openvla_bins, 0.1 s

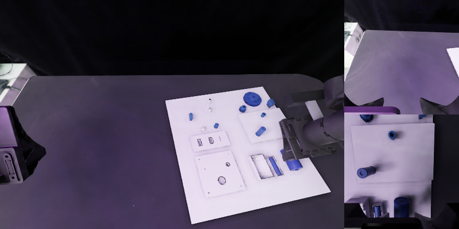R 341 119 466, -4 36 93, 99 -13 9, 50. L -262 69 282, -9 -24 97, 100 -6 8, 73. Camera 491, 1 -55 -84

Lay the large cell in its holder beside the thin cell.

128 127 128 128 128 128 174 128 128 128 128 128 128 255
